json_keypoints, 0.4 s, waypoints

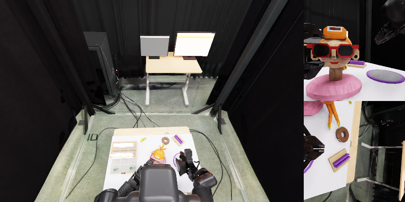R 364 -237 152, 82 8 -57, 12 -99 3, 0. L 326 3 110, 75 -66 0, 1 0 -100, 47. Camera -42 38 1211, 68 -4 -73, -3 -100 2
{"right": {"points": [265.7, -246.7, 219.5, 363.0, -226.6, 151.4, 365.4, -246.5, 151.9]}, "left": {"points": [235.1, 81.6, 110.1, 325.8, 2.8, 76.7, 325.4, 2.7, 144.2]}}

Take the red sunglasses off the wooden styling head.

{"right": {"points": [266.2, -245.0, 221.0, 363.3, -225.3, 152.5, 365.6, -245.2, 153.0]}, "left": {"points": [238.2, 77.0, 109.8, 328.5, -1.9, 75.5, 328.5, -2.1, 143.8]}}
